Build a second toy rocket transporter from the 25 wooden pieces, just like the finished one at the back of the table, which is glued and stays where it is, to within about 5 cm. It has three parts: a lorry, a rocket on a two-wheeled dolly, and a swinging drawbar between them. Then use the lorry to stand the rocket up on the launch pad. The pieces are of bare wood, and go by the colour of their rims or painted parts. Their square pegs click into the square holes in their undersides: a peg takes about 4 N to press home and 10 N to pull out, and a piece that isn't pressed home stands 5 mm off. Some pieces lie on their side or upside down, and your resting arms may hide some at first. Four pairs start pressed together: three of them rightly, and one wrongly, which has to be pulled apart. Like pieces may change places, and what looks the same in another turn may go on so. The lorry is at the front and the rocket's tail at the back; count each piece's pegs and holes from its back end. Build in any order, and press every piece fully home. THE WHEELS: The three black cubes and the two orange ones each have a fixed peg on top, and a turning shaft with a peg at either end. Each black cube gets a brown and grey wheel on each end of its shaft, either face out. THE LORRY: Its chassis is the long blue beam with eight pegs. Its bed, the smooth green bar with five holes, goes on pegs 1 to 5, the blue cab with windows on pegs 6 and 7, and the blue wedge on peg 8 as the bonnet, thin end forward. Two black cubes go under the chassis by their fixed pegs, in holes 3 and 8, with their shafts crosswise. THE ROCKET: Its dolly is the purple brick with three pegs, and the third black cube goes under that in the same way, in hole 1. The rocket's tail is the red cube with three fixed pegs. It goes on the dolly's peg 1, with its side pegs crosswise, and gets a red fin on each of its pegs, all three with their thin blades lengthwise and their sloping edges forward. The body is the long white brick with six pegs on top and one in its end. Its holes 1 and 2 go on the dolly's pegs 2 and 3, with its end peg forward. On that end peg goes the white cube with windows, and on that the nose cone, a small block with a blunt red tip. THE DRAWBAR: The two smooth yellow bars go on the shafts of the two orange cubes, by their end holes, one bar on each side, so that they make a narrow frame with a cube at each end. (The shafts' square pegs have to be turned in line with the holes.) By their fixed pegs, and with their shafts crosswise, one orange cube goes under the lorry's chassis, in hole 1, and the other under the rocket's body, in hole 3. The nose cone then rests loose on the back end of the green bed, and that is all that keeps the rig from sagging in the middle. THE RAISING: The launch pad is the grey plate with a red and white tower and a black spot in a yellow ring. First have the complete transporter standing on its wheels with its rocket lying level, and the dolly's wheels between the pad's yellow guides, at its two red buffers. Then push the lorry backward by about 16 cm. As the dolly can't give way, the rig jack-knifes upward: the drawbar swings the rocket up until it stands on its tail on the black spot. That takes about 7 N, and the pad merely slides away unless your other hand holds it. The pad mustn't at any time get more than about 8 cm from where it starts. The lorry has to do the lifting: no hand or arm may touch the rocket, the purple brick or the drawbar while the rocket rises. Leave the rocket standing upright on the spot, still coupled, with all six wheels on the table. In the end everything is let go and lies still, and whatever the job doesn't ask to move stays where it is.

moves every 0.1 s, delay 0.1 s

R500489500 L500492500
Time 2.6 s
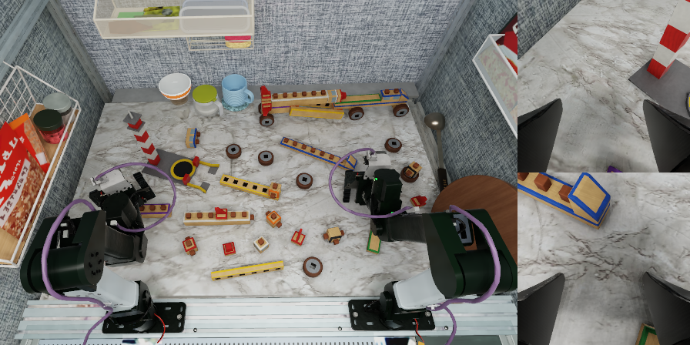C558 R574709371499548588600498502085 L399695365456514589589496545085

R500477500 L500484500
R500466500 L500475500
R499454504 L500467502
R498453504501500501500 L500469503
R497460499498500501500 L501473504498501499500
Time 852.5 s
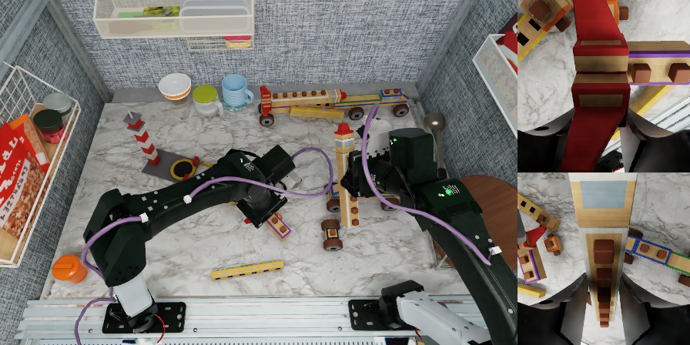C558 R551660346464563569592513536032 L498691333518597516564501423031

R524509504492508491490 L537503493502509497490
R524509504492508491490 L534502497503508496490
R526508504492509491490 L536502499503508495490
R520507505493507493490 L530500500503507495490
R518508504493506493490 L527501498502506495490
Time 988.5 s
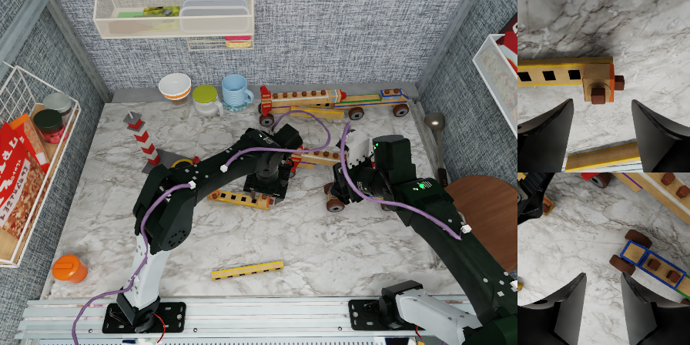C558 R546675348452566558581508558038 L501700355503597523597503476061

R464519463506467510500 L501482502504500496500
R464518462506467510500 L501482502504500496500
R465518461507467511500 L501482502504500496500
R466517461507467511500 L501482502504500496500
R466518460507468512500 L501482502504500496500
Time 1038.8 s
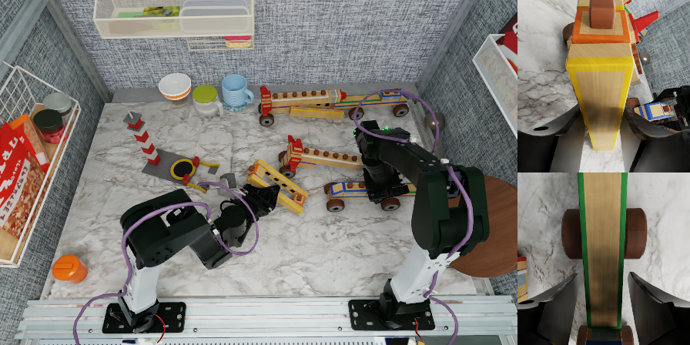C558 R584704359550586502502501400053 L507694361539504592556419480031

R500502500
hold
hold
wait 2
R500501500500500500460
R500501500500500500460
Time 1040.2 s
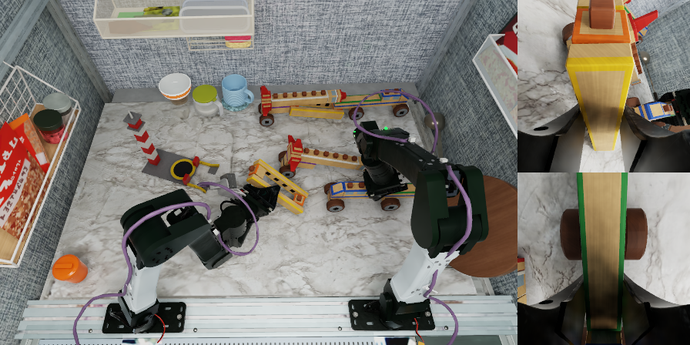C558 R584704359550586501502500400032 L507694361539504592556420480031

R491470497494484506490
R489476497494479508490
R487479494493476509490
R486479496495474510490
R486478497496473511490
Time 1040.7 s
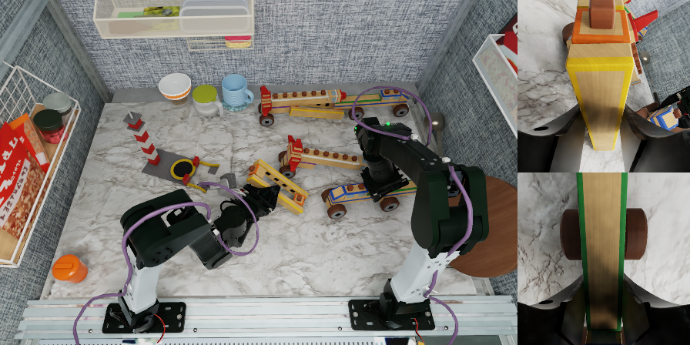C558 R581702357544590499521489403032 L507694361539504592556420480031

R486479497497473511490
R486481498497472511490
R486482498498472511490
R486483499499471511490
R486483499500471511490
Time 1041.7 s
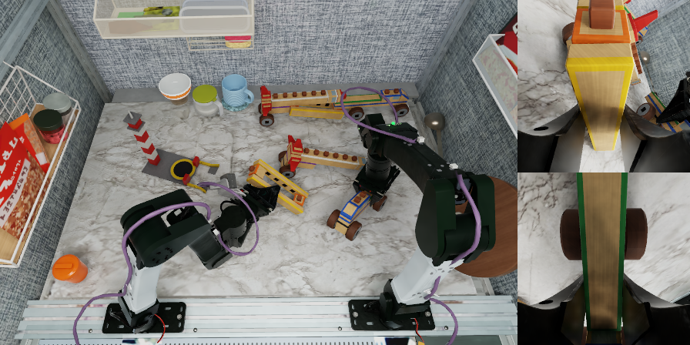C558 R573699352520598504577487437032 L507694361539504592556420480031

R485486498503470511490
R485486498504470511490
R485485498505469510490
R485485499506469510490
R485485500507469510490
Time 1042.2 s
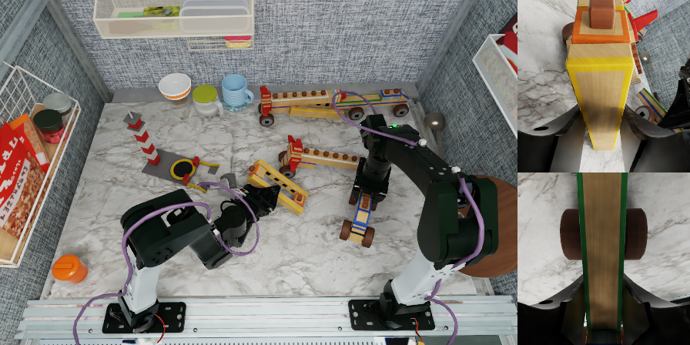C558 R570699350508600506594494466032 L507694361539504592556420480031

R484486501507469510490
R483486501508469510490
R482486501508469510490
R481486501509468510490
R481485501510468510490
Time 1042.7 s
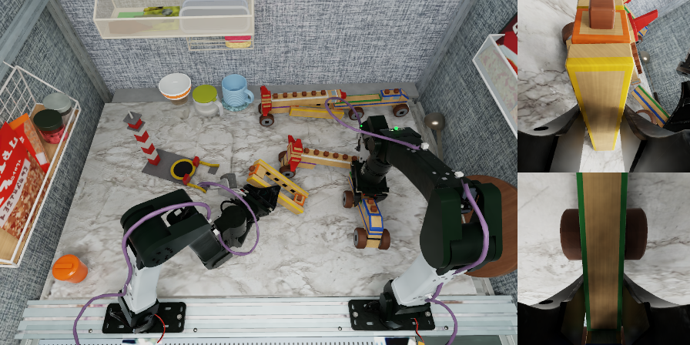C558 R568698349496600508600504502032 L507694361539504592556420480031

R481486502510468510490
R481485502511468511490
R480485503512469511490
R480486503512469511490
R479485503513469510490
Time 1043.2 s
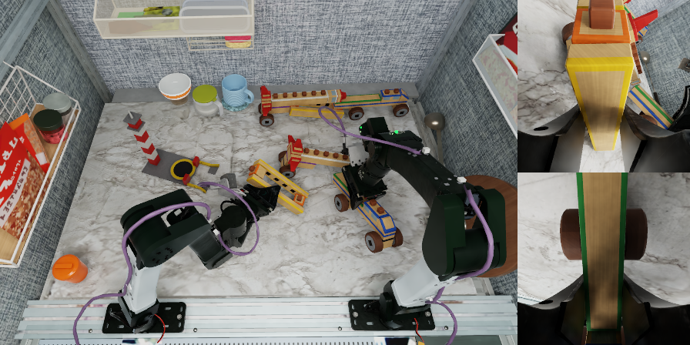C558 R565698348485598510594511532032 L507694361539504592556420480031

R479485504514469510490
R479485504515469510490
R479484505515469511490
R478484506516469511490
R477484506516469511490
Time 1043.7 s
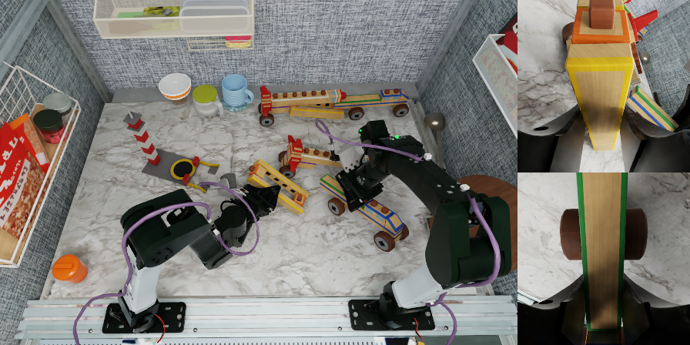C558 R562697347474596511578514562032 L507694361539504592556420480031

R477484505517469511490
R476483505517469511490
R476483506518470511490
R475482506519470511490
R476487506517475511490
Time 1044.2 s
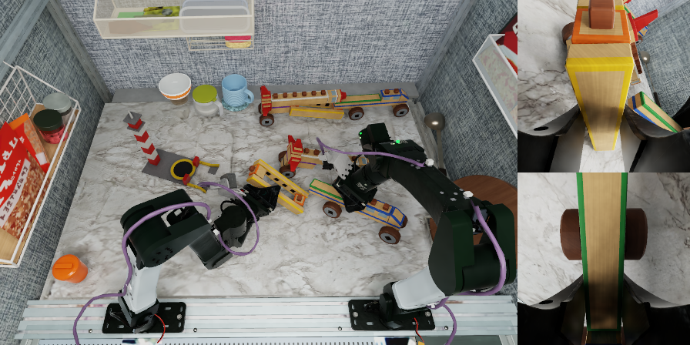C558 R558697347464593511553510584032 L507694361539504592556420480031

R477490506515481510490
R478493506512486509490
R481491507510490508490
R482490508509493507490
R483491508509495507490
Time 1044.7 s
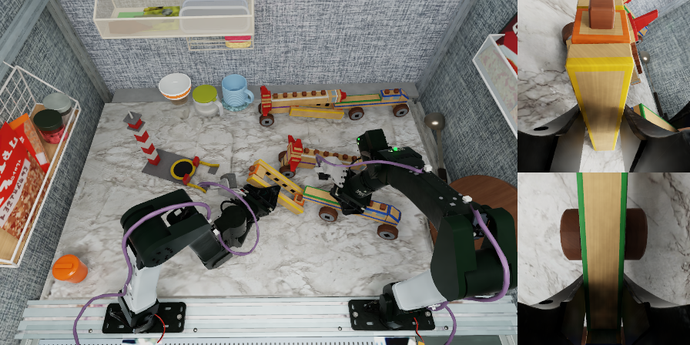C558 R556699346458590511537506593032 L507694361539504592556420480031

R483494507508496507490
R483495506507496507490
R483491507507497507490
R484488508507497507490
R484487508507497507490
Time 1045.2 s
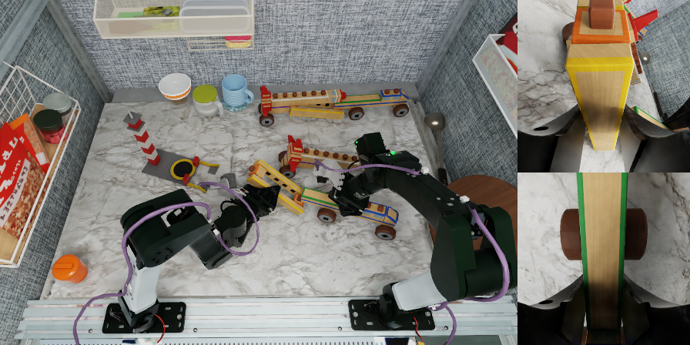C558 R555701346458590512535504594032 L507694361539504592556420480031

R485487507506497506490
R485487506506497506490
R486487506506497506490
R486487506505498506490
R487487506505498506490
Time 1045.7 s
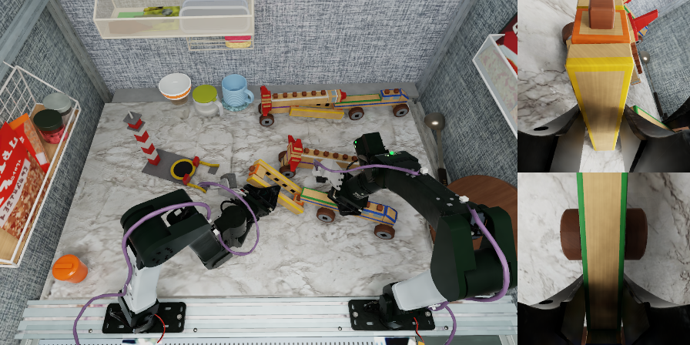C558 R554701346457590512535503594032 L507694361539504592556420480031

R487487506505498506490
R487487506506498506490
R487487506505498506490
R487487506505498506490
R487487506505498506490
R487487506505498506490
R487487506505498506490
R487487506505498506490
R490488506505498505490
R493490505504499504490
R496493505503500502490
R497494505503500502490
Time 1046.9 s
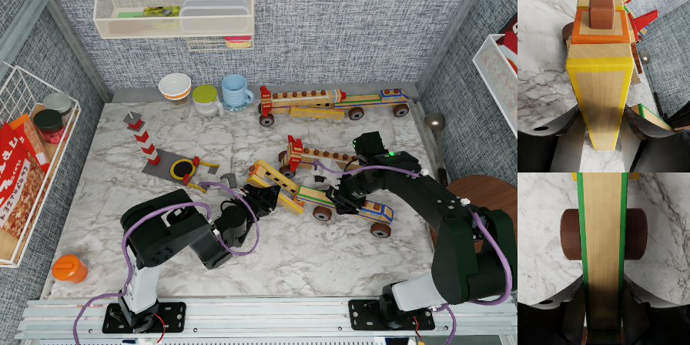C558 R552699347453587513532503595032 L507694361539504592556420480031

R498494505503500501490
R498494504503500501490
R498494504
R498494504
R498495504
R498495504
R498495504
R498495503
R498495503
R499495503
R499496503
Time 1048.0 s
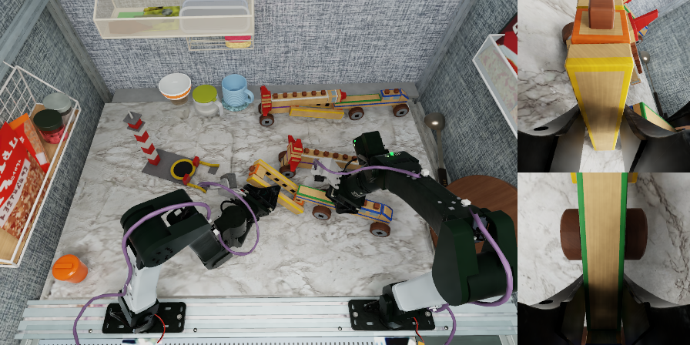C558 R551699347453587514532502595032 L507694361539504592556420480031

R499497503
R499497503
R499497503
R499497503
R499497503
R499497502
R499497502
R499497502
R500498502
R499498501
R498501502
R496503502
R495506502501500501490
R495509501
R497512499
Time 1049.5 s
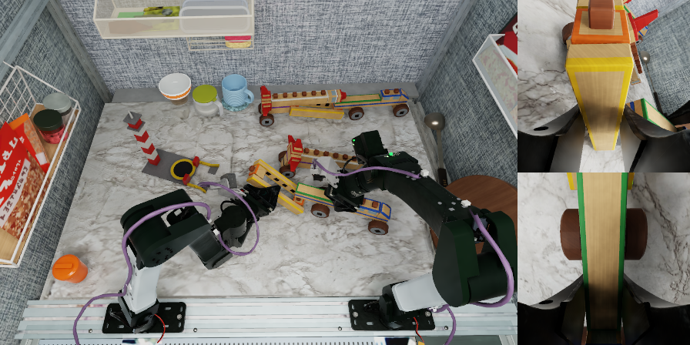C558 R550698349452586517532499595032 L507694361539504592556420480031

R499513497
R500513497
R500511497
R500510497
R500509496
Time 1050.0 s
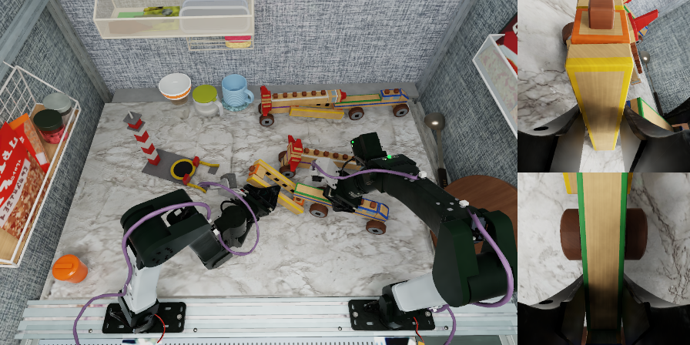C558 R550700349452586518532498595032 L507694361539504592556420480031

R500509495
R501510495497501500490
R501509495497501500490
R501509495497501500490
R501508496
R501508496
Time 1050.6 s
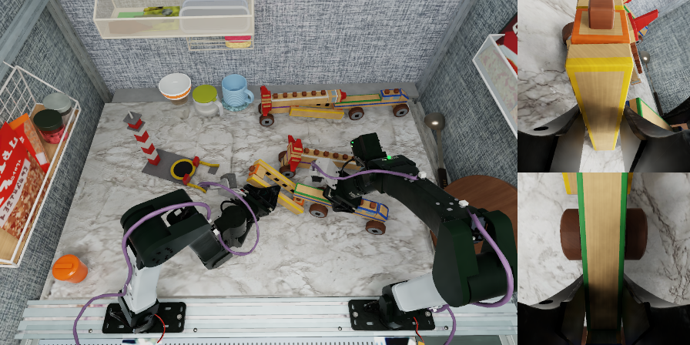C558 R549700349451585518532498595032 L507694361539504592556420480031

R501508496
R501508495
R501508495497500500490
R501508495497500500490
R501508496
R501508495497500499490
R501508496
R501508496497501499490
R501508496
R501508496
R502508496
R502508496
R502508496
R502507496
R502507497
R502507497
R502507497
R502507497
R502507497
R502507497
R501506498
R501504499
R501502500
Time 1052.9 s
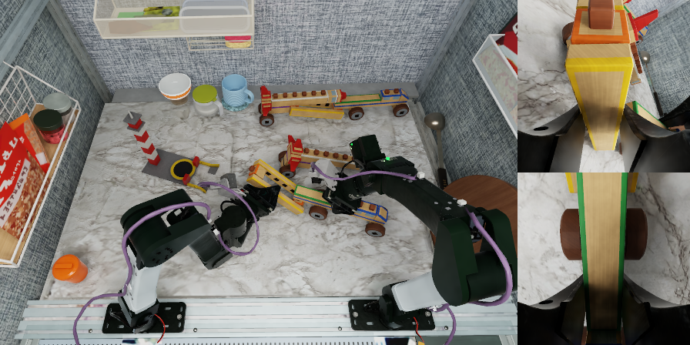C558 R549701348452586517532500595032 L507694361539504592556420480031

hold
hold
hold
hold
hold
hold
hold
hold
R501501500
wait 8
R500501500
R500501499500499500490
hold
hold
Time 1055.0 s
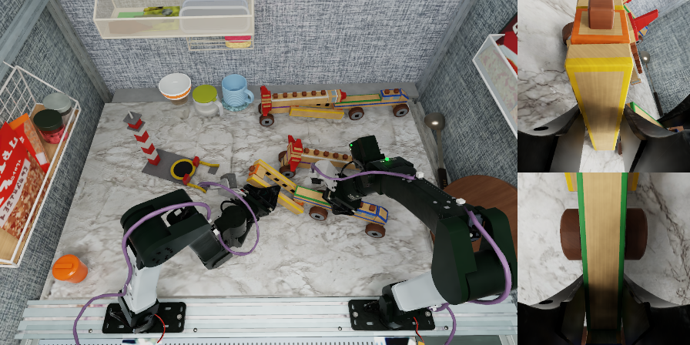C558 R550702348452586517532500595032 L507694361539504592556420480031

hold
hold
R500501500
R500503499499499500490
R500504499
R500504499
R500502499
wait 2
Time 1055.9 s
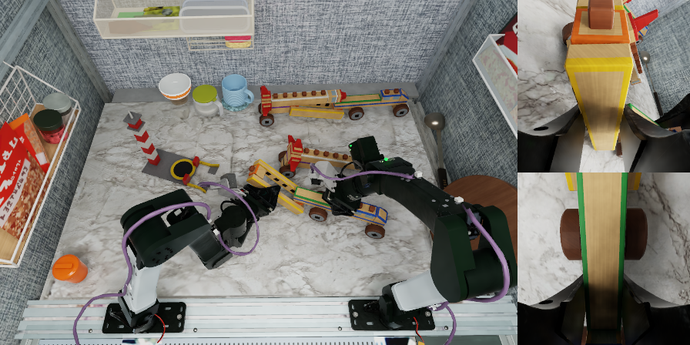C558 R550703348452586516532501595032 L507694361539504592556420480031

hold
R501501499499499500518
R501501499499499500518
R501501499499499500518
hold
hold
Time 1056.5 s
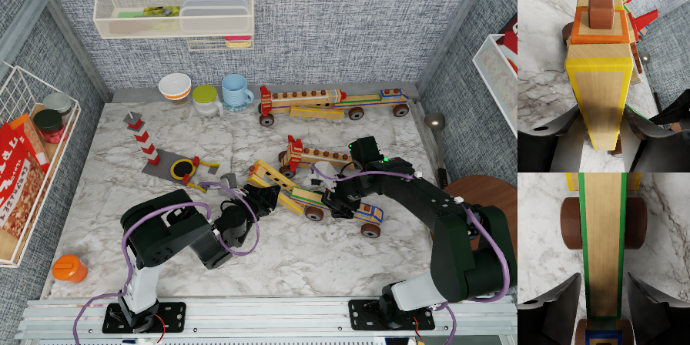C558 R550703348452586516532500595049 L507694361539504592556420480031

hold
hold
R503487498
R505474497
R501461499498500498500
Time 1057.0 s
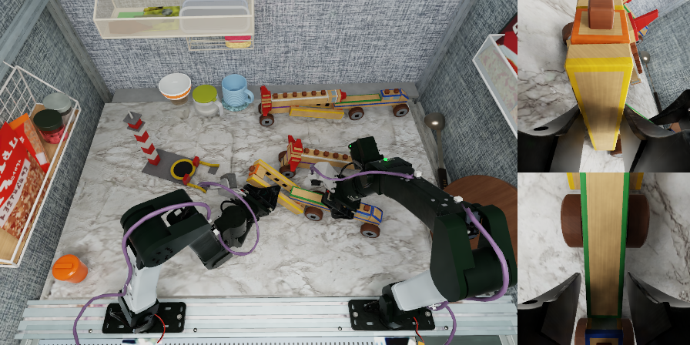C558 R550703347452587514531501595049 L507694361539504592556420480031

R496452503498500496500
R481459505495499490500
R471472504491498485500
R476490498489500485500
R480499497489502483500
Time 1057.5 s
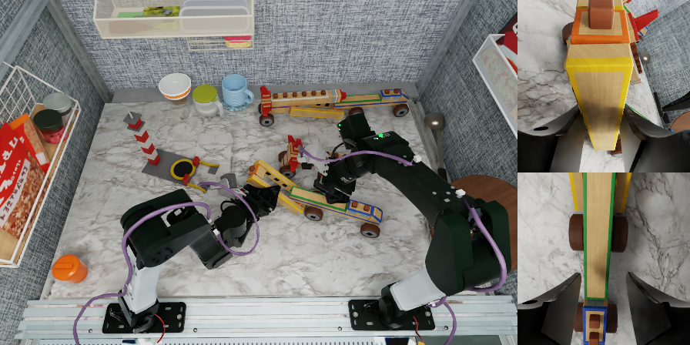C558 R542690352457590511525500597049 L507694361539504592556420480031

R485498499491504481500
R480491506495503481460
R475491507496502482460
R483493503497502483462
R488492502498503483489
